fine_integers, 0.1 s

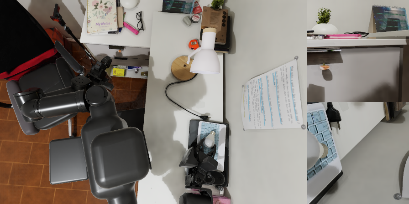R 436 -93 59, 70 58 -42, 64 -76 0, 54. L 18 557 -37, 71 70 -9, -7 -5 -100, 29. Camera 173 37 916, 5 18 -98, 96 -26 0
43569,-9277,5860,-22283,-8178,-14320,5366,1820,55694,-3717,-15578,6646,-5947,2925

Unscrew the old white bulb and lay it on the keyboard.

43383,-9330,5051,-22371,-8189,-14197,1266,1828,55687,-3707,-15581,6650,-5937,2876
